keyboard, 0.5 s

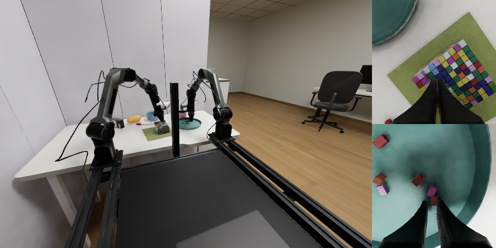R 44 425 1091, 2 100 -2, -3 3 100, 11. L -167 358 915, 26 97 1, -12 4 -99, 0. Camera 442, 0 39 92, 100 0 0

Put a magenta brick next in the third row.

R> r7 x8 L> a47 r25 s19 k1 q5
